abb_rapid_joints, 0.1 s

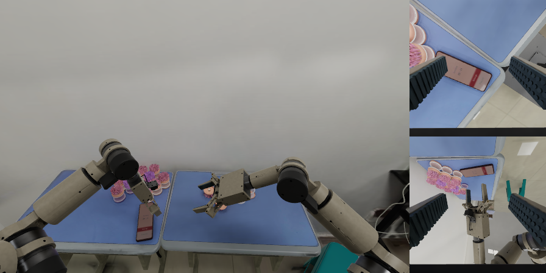R joints 148 -105 47 69 52 -69 -28, 479 21 221, 19 78 -60, -98 16 -11, 76. L joints -132 -102 134 -73 -24 96 6, 528 184 119, 14 -20 -97, -83 -56 0, 76. Base. Head 0 34. Camera 71 0 741, 83 -1 -56, -1 -100 0
T_ROB_R: MoveAbsJ [148.0,-105.5,47.2,68.8,51.5,-69.1,-28.2], vmax, fine, tool0;
T_ROB_R: g_MoveTo 75.6;
T_ROB_L: MoveAbsJ [-132.1,-101.9,134.1,-72.9,-24.0,96.4,6.5], vmax, fine, tool0;
T_ROB_L: g_MoveTo 75.6;
Set_base [0.0,0.0,0.0];
Set_head [0.0,33.7];

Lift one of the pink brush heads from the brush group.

Set_base [10.1,1.1,0.0];
